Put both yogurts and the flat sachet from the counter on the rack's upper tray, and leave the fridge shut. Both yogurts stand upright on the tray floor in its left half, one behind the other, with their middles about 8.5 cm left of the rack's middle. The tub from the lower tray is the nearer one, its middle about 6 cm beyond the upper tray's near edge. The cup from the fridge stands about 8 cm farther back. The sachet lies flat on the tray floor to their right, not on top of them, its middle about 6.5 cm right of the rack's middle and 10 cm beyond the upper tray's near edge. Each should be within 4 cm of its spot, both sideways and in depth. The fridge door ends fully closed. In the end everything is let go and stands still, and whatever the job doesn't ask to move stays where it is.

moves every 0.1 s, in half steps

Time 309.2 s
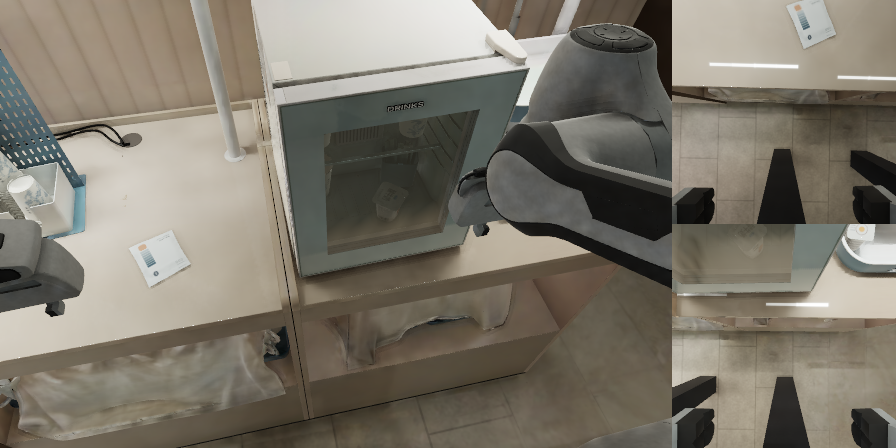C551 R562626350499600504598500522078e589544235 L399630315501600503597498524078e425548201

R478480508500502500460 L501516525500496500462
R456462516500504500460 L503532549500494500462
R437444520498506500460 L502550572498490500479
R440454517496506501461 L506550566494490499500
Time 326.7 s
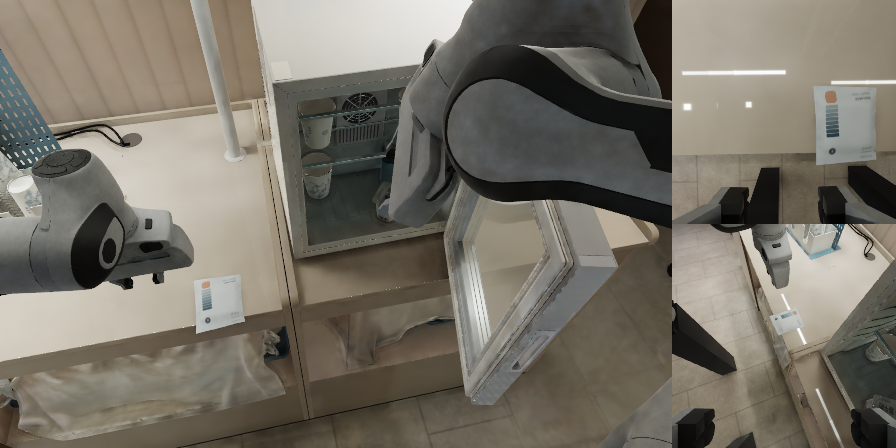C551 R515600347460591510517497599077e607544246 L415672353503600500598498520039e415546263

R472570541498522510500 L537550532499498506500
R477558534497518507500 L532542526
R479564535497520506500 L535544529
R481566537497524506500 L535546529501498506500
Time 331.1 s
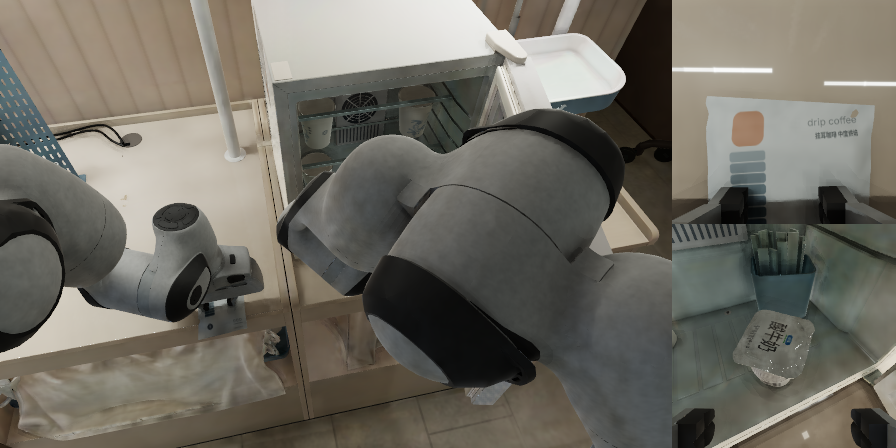C551 R526676395514577563598499479077e528565298 L439707361502600501597497522039e422566293

R487506514 L500508467497500506500
R492506509 L500508467497500506500
R497506506 L500508467497500506500
R502504500 L500508467497500506500
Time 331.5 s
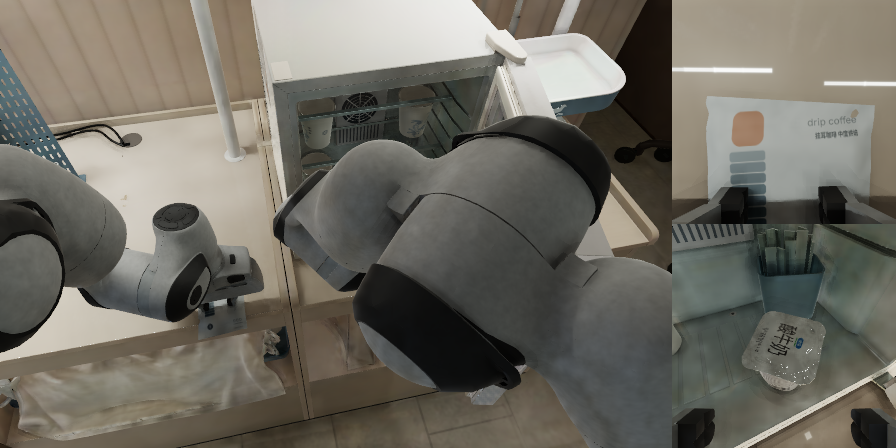C551 R525676397514577563598500479077e526567298 L439707361502600501597497522039e422566293

L500508467497500506500
L500508467497500506500
R501498496 L500508467497500506500
R501498496 L500508467497500506500
R501498496 L500508467497500506500
L500508467497500506500
L500508467497500506500
L500508467497500506500
L500508467497500506500
R503518505502500500500 L499492482497500506500
R505536515506500501500 L498474498497500506500
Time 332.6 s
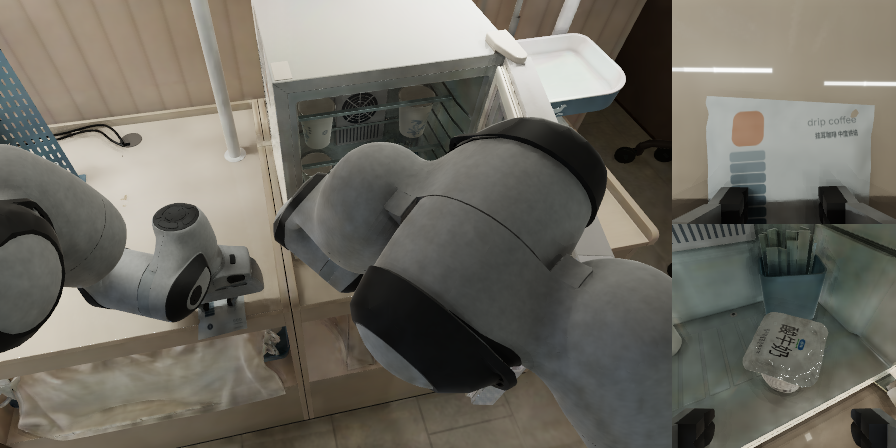C551 R524677398513576564598500480077e526567299 L439707361502600501597497522039e422566292

R512544523 L493446495497500506500
R521548527 L487418493497500506500
R519538528505502497500 L487410491
R510522532e491528525 L471404482
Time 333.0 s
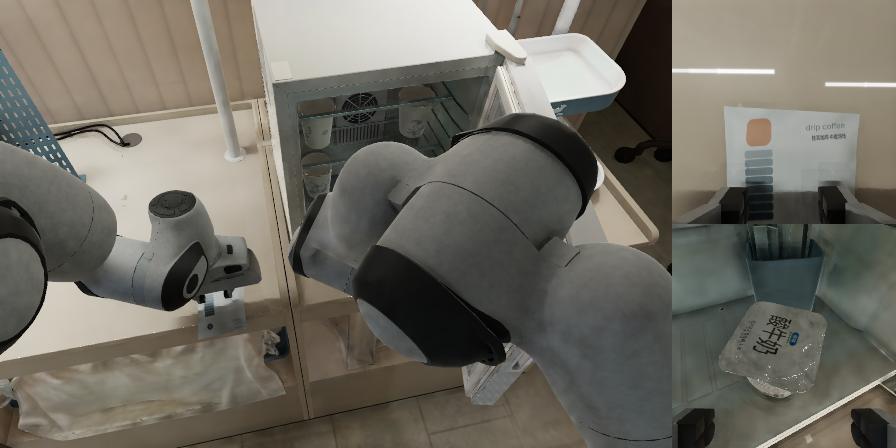C551 R527683400514576564598500479077e527570304 L438699363501600500597499523039e421562288

R501512537e489526516 L455406467
R494508540 L443410456
R494508542 L436412451
R496508544 L435412449
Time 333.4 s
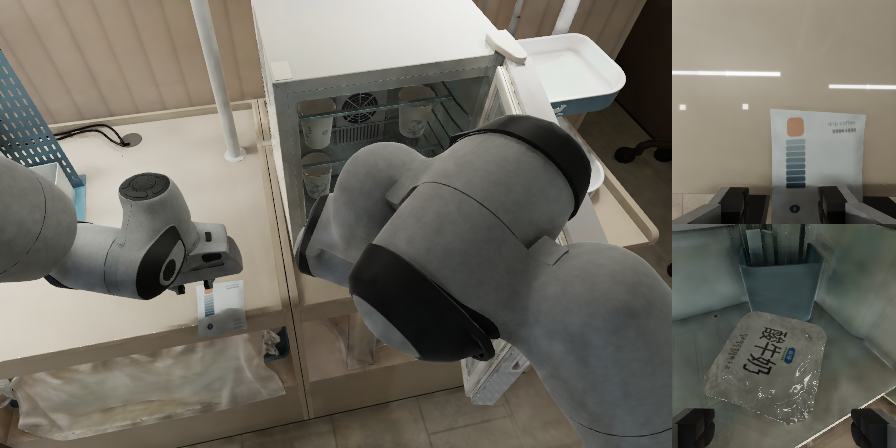C551 R529683404514575564598500478077e526571305 L430689361500600501597499523039e418555280

R495510546 L439412447
R497512546 L441412448
R499512547 L441412448498504502500
R501512549 L443414448
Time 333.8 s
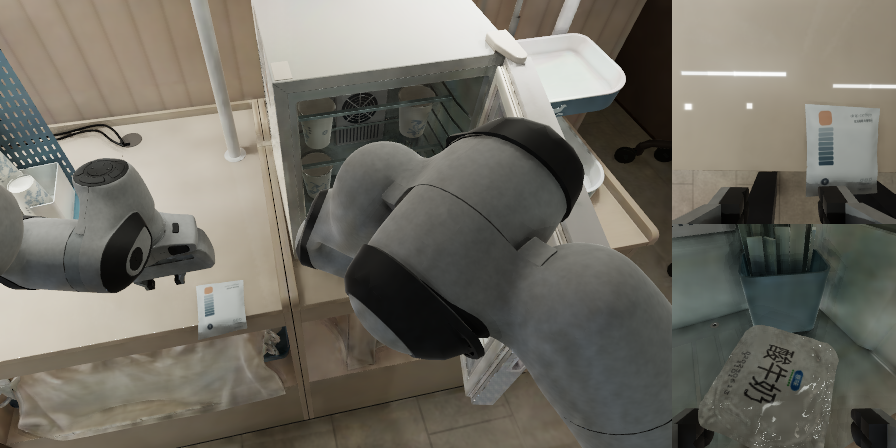C551 R529683408514575565598500478077e526573306 L420678357500600500597500523039e416549270

R500512541 L441414448
R500512533 L441414448
R497512524 L440416450
R497512518 L438416449
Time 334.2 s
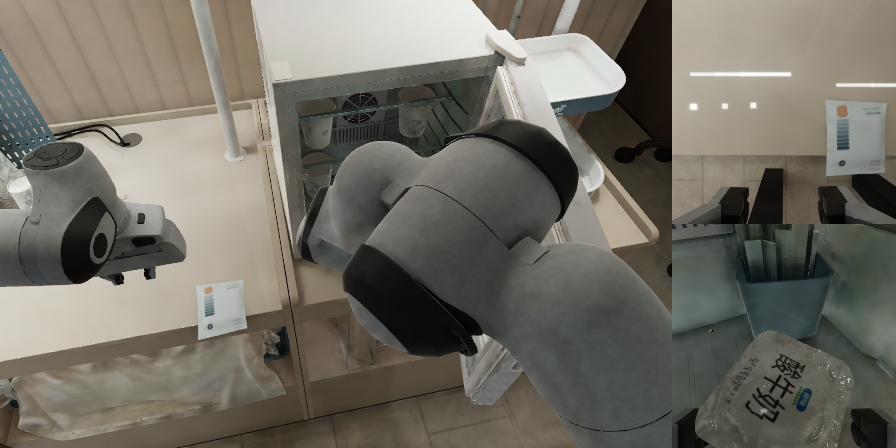C551 R529683410514575565598501478077e525574307 L410667353500600500598500522039e415545259

R497510518 L438418449
R497510516 L442422450500502500500
R497510516 L459440458
R500508510 L467448459
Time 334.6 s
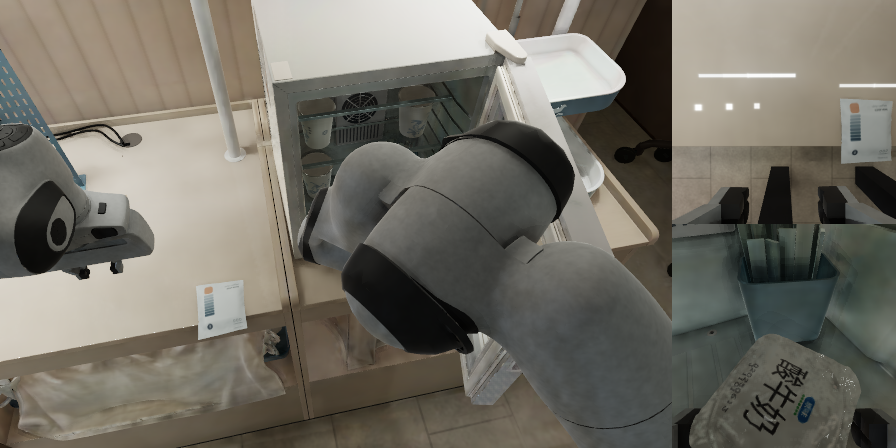C551 R529684412514574565598500479077e525575308 L402657350500600501598500521039e415543251

R497506506 L473456462
R496502501e495502495 L476460465
R496498497 L478464467
R499496496 L480466468
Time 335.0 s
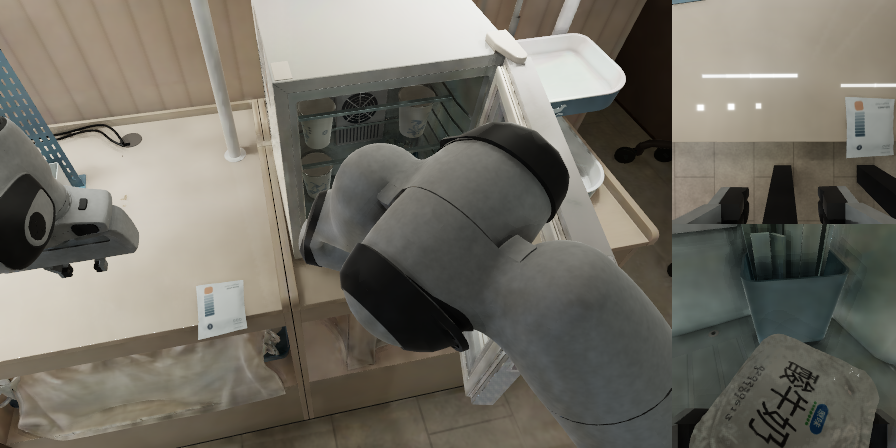C551 R528685413513574566598501479077e525577309 L398653348500600501598500521039e416542247

R505496493 L483470470
R505496493 L487472471
R505496493 L487474471
R503498493 L489474471
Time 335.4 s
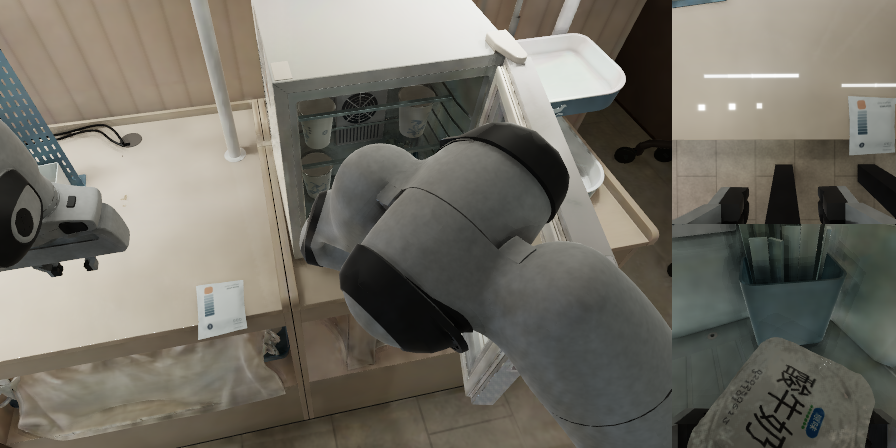C551 R529684413514574566598501479077e525577309 L396651347500600501598500521039e416542244

R502500492 L489474473
R501500494 L493478474
L494482477
L498484477
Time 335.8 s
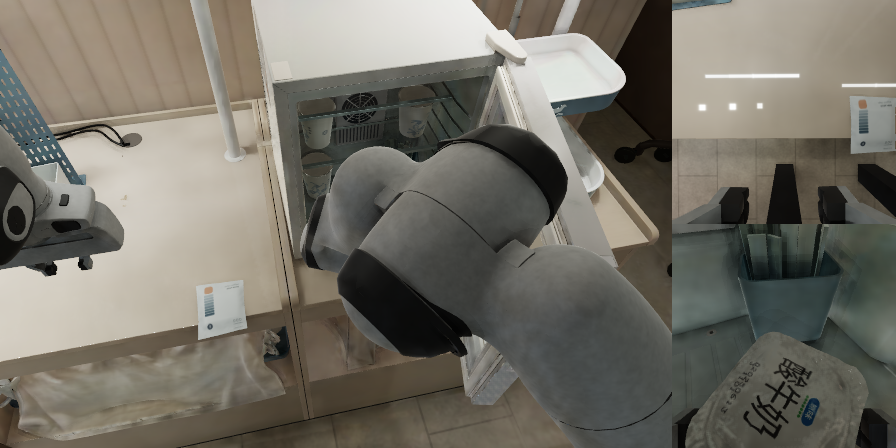C551 R529685412514574566598500479077e524576308 L394649346500600501598500521039e416541243

L498486477
L500488478
L500488478
L499488482
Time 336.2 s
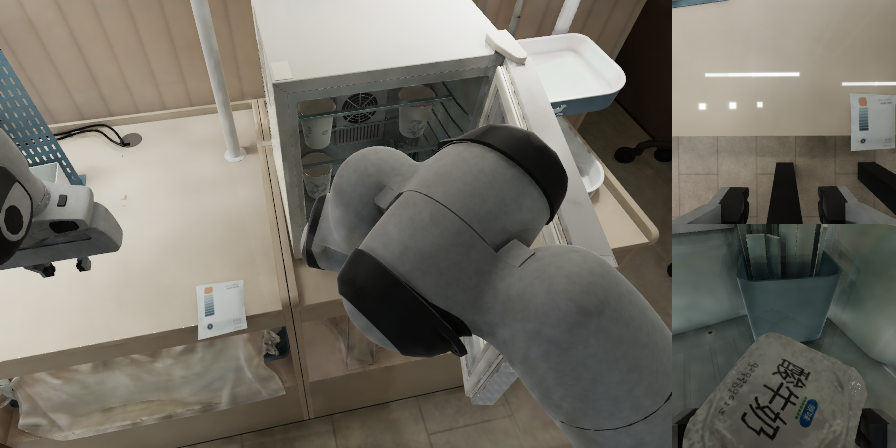C551 R529685413514574566598500479077e524576308 L394649345500600500598500521039e416541242

L501490486
L502494490
L501500496
hold
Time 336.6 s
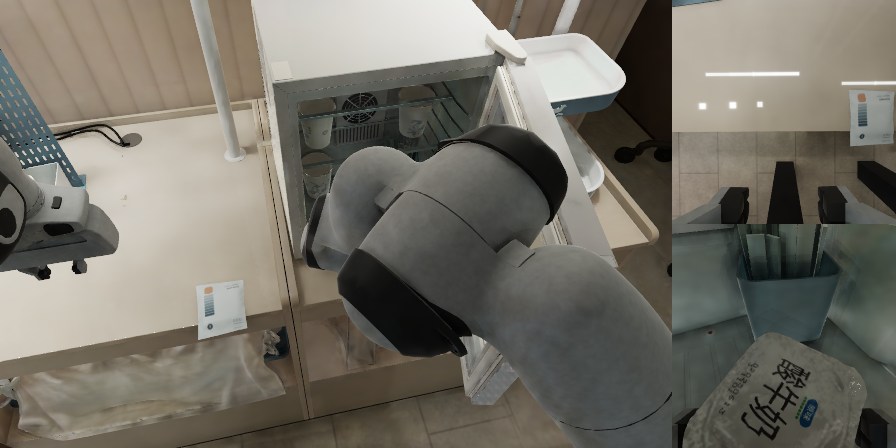C551 R529685413514574566598500479077e524576308 L394647343500600500598500521039e417541239

L499504504
L499504506
L499504506
L501504506
L501504506
L501504506
L501504506
L501504506
L501504506
R498494491 L501504506
R493488484 L501504506
R493478484502498498500 L501502506
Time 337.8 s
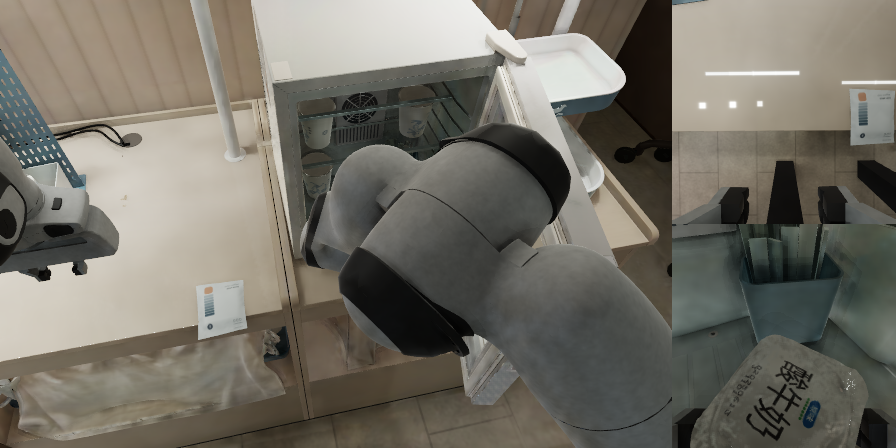C551 R528684412514574566598501479077e524576308 L394648343500600500598500521039e417541239

R493470484507500497500 L501502506
R496474487507500497500 L499500506
R500482488507500497500 L499500504
R503490496505502497500
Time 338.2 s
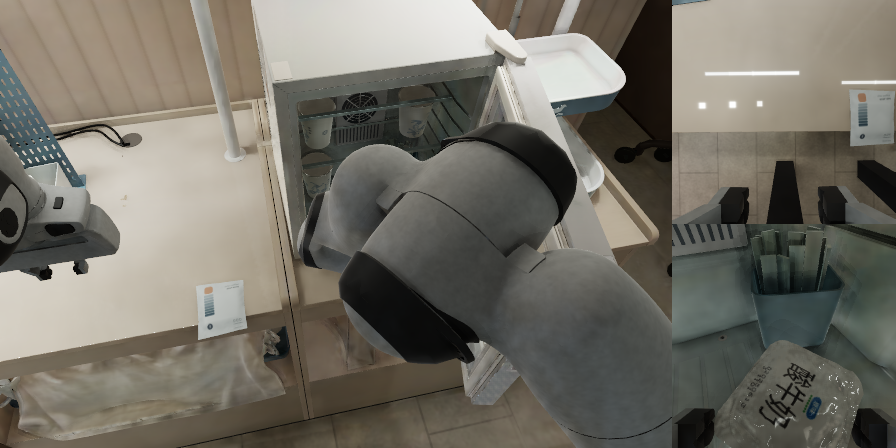C551 R527681412513573567598501480077e524574306 L394648343500600500598500521039e417541240

R506494503e489508492
R502494511
R501496515
R499498518
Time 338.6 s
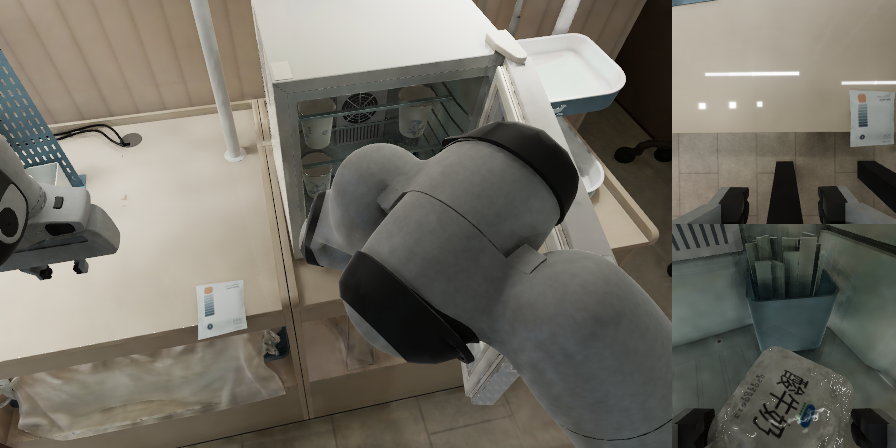C551 R528680412514573567598501479077e524574306 L394648343500600500598500521039e417541240

R495500524
R494500521
R492502519
R495504513505500497500
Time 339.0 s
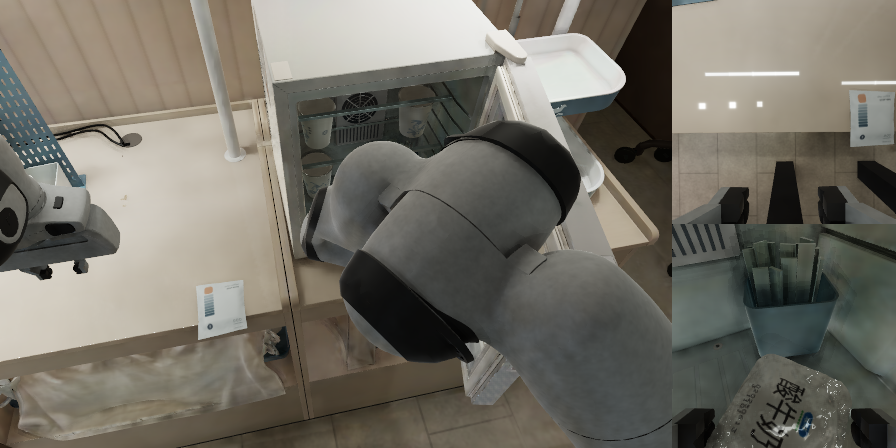C551 R529680414513574566598501479077e525574306 L394648343500600500598500521039e417541240

R500504508505500495500
R500506508505500495500
R500506508505500495500
R500506508505500495500
R500506508505500495500
R500506508505500495500
R500504508505500495500
R498504508
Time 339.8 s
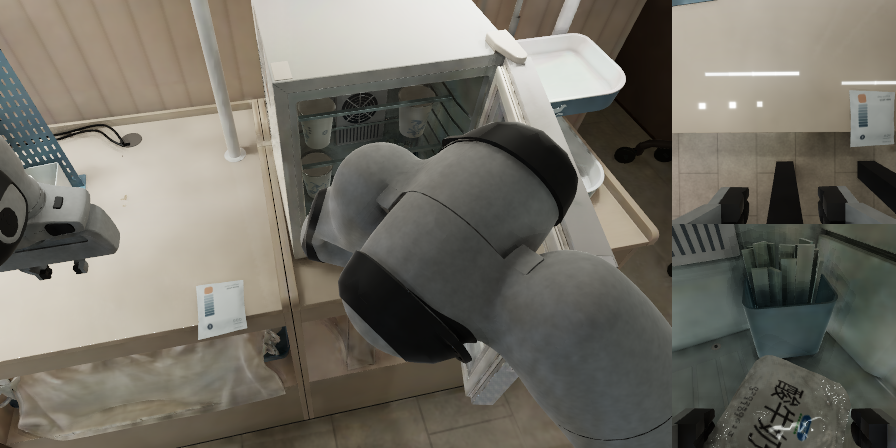C551 R529680414514573567598500479077e524575306 L394648343500600500598500521039e417541240

R497504507
R495502505
R496500501
hold
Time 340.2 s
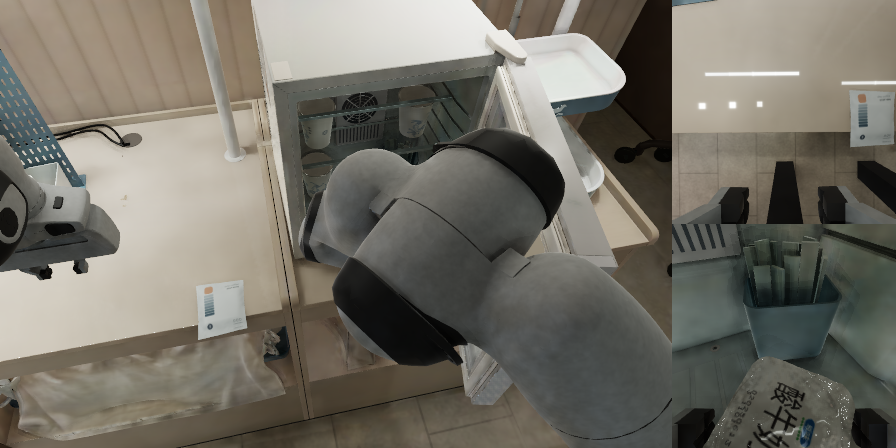C551 R529681415515572568598499479077e523576306 L394648343500600500598500521039e417541240

R498496498
R500494498
R502496498
hold
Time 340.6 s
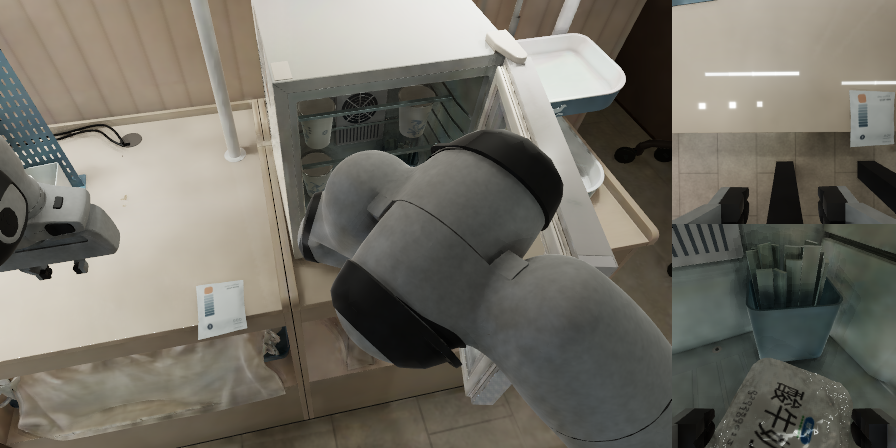C551 R528680415515571568598499479077e523577306 L394648343500600500598500521039e417541240

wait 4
R501506496493500503500
R501514496489500504500
R499518496485500503500
R498518498489500504500
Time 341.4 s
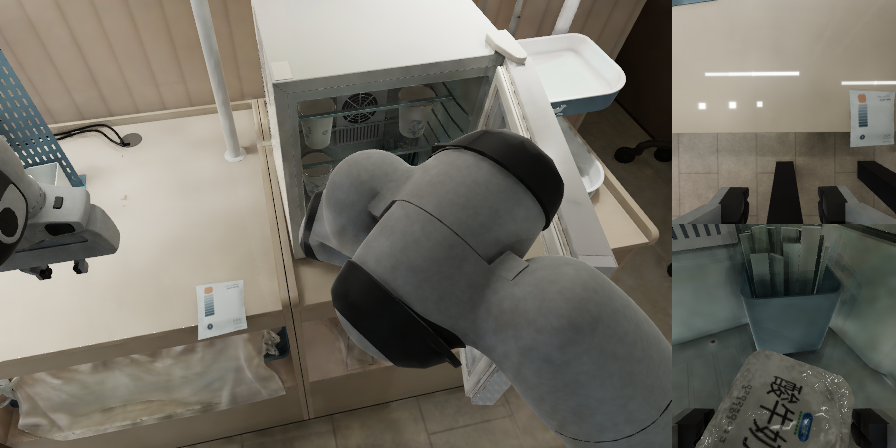C551 R529682414514575565598500479077e523577306 L394648343500600500598500521039e417541240

R498516502493498503500e503502507
R498516502
R498516502
R500514500e502504509
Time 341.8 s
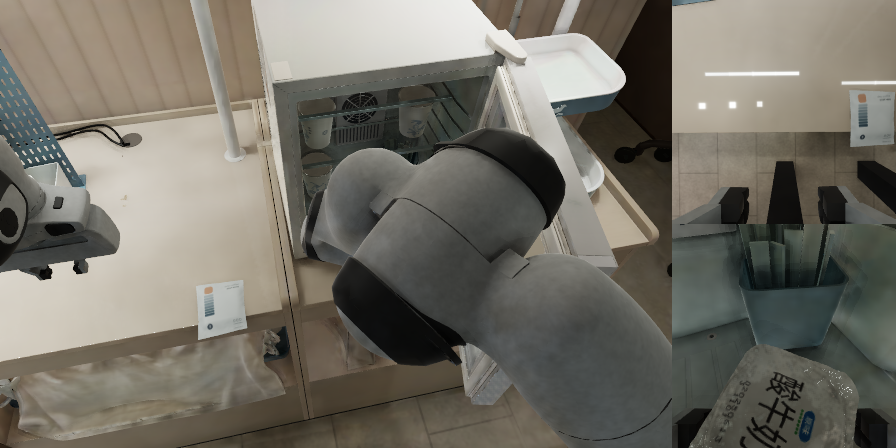C551 R529684414514576564598499480077e523577306 L394648343500600500598500521039e417541240

R498508502498502502495
R500508498498502502495
R503506496498502500493e500504502
R501508494498500500493
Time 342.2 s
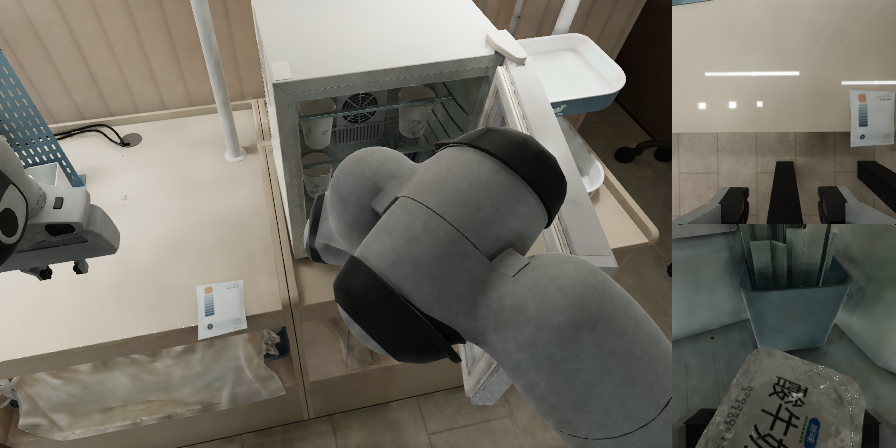C551 R529684415513576563598500479065e523576307 L394648343500600500598500521039e417541240

R501508494498500500495
R501506496500500500493
R500504498500500500493
R498502500500500500493
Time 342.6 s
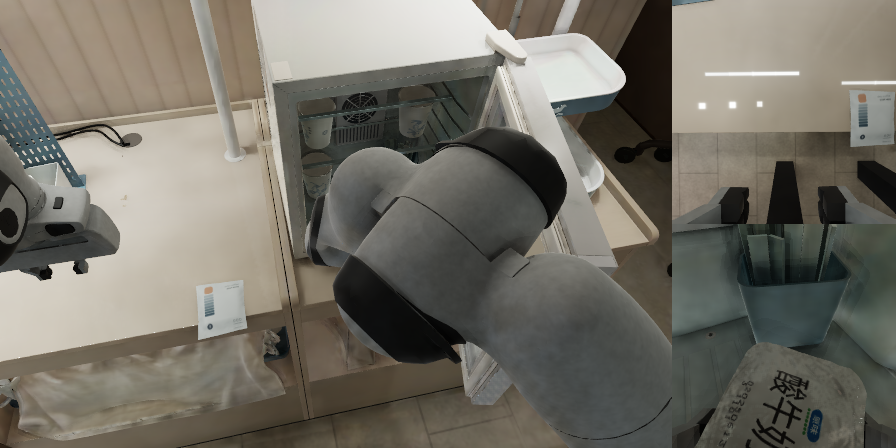C551 R529684415513577563598500479057e523576307 L394648343500600500598500521039e417541240

R498502500500500500495
R498502500500500500495
R500502500500500500506
R500502500
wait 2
R495488485
R491474472
R477462449498486500500
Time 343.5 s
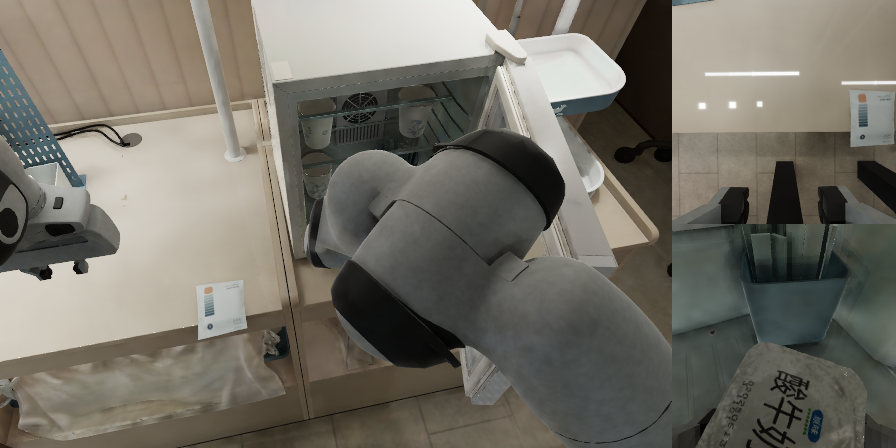C551 R528684413514577563598499480057e523576305 L394648343500600500598500521039e417541240

R466448432498472498500e554420476
R468442435498470500500
R469432429496464501500
R469424429496458501500
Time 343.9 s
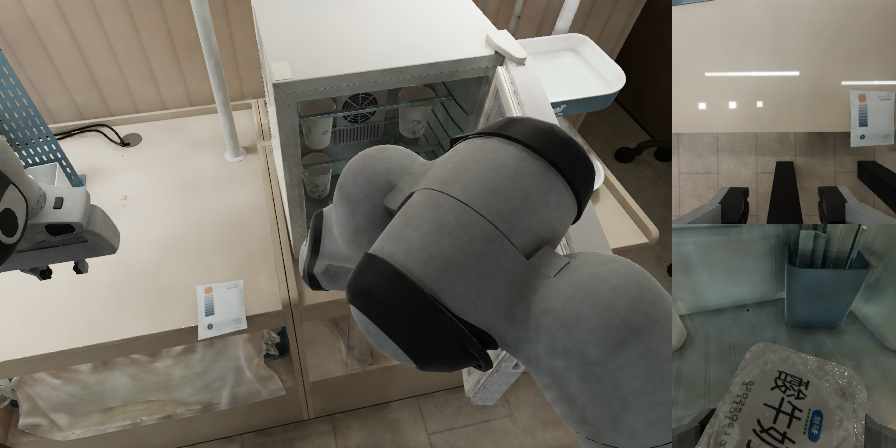C551 R521682403506577564600497494057e527569303 L394648343500600500598500521039e417541240

R475428440496462499500
R473424438496460499500
R470424433498456498500
R473432440498462498500
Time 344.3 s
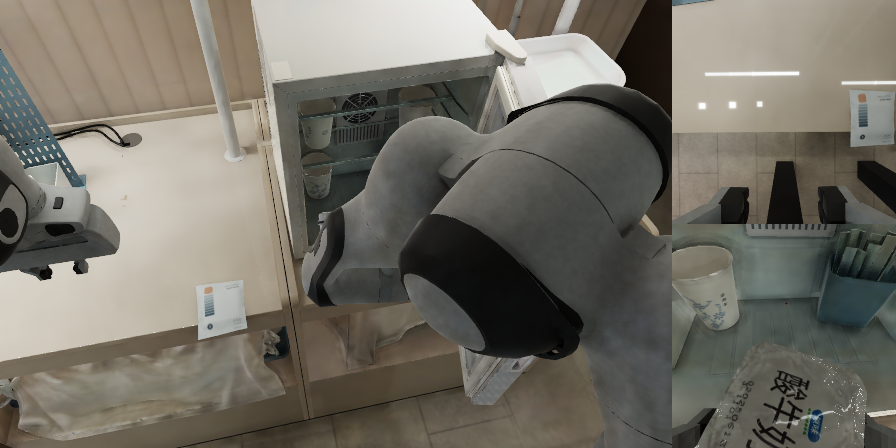C551 R515676394495579562599495514057e536559300 L394648343500600500598500521039e417541240

R470426431498456498500
R465418426500450498500
R459402419500444500500
R459386415502442500500
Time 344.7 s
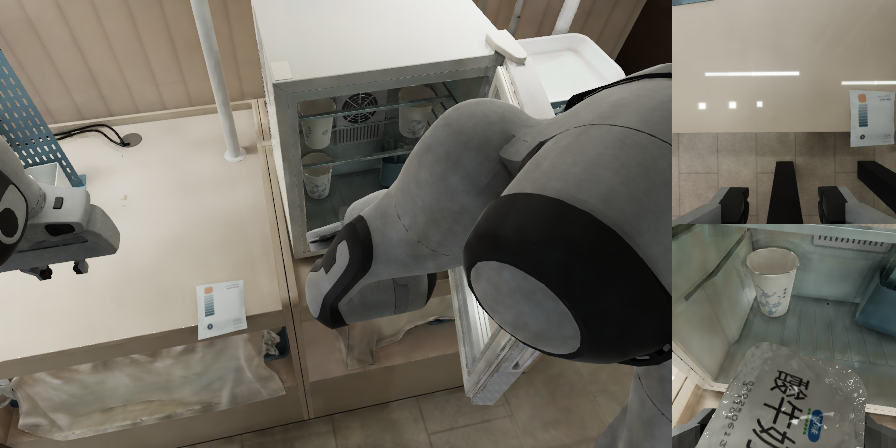C551 R508669383482580557593494537057e546551296 L394648343500600500598500521039e417541240

R465360418501442504500
R466344420501444506500
R478324435502448509500
R494358456504464509500
